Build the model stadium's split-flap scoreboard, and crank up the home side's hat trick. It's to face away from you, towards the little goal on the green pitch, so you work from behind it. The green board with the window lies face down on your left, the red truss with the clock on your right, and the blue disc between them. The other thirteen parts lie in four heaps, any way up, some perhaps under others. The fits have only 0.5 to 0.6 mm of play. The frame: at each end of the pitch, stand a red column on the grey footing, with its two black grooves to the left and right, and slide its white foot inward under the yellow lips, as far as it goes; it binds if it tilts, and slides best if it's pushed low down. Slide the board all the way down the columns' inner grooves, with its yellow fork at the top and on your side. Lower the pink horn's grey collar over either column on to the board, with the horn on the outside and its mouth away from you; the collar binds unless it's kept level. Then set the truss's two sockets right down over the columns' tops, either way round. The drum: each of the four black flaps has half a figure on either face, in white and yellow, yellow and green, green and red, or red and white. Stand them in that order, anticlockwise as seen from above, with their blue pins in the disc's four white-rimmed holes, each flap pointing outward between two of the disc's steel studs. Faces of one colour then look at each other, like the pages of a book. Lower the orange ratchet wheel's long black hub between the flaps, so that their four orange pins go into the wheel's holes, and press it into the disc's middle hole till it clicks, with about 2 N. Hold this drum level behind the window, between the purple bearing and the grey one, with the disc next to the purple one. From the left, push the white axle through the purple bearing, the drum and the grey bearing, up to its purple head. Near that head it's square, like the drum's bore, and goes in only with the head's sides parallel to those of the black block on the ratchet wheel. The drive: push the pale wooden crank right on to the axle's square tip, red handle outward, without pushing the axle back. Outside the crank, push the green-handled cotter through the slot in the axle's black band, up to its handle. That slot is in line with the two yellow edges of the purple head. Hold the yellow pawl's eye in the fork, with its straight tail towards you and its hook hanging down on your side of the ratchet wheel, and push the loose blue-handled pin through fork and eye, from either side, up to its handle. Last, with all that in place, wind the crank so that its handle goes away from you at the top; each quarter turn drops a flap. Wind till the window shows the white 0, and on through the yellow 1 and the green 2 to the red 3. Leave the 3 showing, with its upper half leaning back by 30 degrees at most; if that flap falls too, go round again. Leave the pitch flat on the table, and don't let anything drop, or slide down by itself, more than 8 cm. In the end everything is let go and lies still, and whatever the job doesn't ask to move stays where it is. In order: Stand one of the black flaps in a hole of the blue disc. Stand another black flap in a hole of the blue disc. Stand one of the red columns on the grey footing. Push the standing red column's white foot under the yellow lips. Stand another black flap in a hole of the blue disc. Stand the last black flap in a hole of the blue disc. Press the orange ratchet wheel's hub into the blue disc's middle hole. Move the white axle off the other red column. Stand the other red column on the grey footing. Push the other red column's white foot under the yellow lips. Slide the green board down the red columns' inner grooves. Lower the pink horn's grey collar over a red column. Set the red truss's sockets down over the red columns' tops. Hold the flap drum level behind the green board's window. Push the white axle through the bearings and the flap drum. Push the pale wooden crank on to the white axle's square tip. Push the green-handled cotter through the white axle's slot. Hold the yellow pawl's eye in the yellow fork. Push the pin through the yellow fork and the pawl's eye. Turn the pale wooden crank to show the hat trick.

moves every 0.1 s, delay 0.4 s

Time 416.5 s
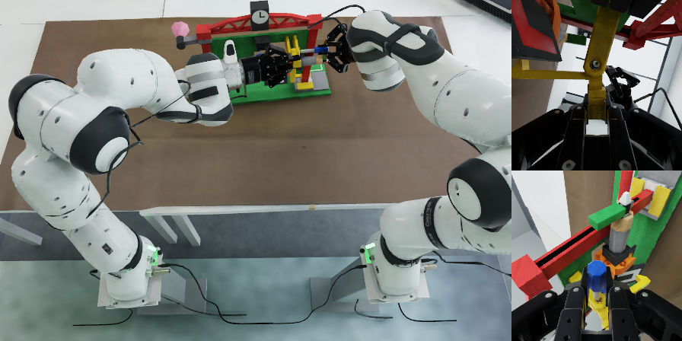C566 R544712444443562555508570429018e600631305 L528708430596503529495404526021e417635329

R492500499
R492499499
R491499499
R490499499499500501490
R490498499
R489498499
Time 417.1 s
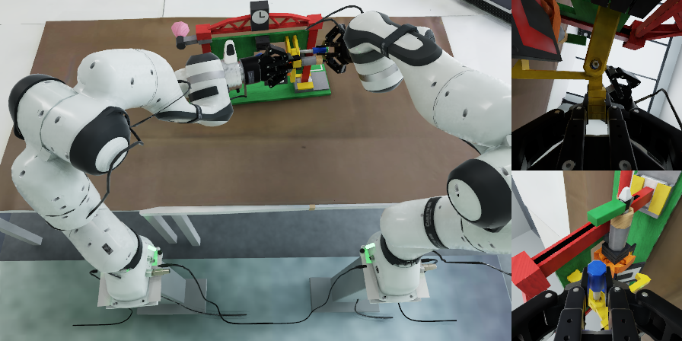C566 R543712444443562554508570429018e600631305 L528708430596503529495404526021e417635329

R489497499
R490497499
R489497499
R487497499
R486497499
